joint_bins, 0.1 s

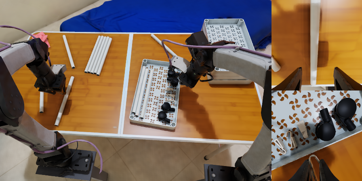R joints 25 107 73 -42 -9 -34, 346 -119 84, 16 25 -95, 87 -49 1, 12. L joints 19 94 61 -60 0 17, 249 398 84, -5 -2 -100, 5 -100 2, 40. Camera -78 0 731, 49 10 -87, 11 -99 -5

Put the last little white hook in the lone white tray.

130 131 133 123 127 119 0 127 128 128 128 127 128 114
